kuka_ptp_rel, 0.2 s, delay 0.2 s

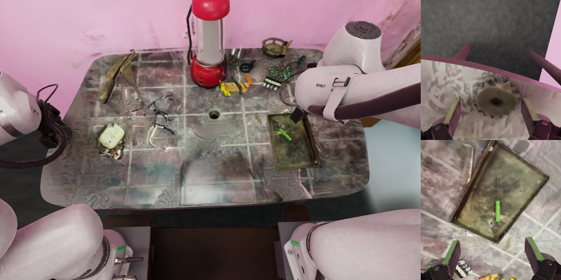R joints 8 -15 -7 -156 -3 141 148, 394 -322 152, 0 0 -100, -60 80 0, 91. L joints 28 17 0 -144 0 161 -68, 414 546 16, 1 0 -100, 99 13 1, 85. Camera -4 -10 849, 42 -1 -91, -3 -100 -1

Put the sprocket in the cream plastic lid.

R: GRIP(90.8)
L: PTP_REL {A1 -0.12, A2 0.09, A3 0.07, A4 0.04, A5 -0.08, A6 0.02, A7 0.06}
L: GRIP(85.5)
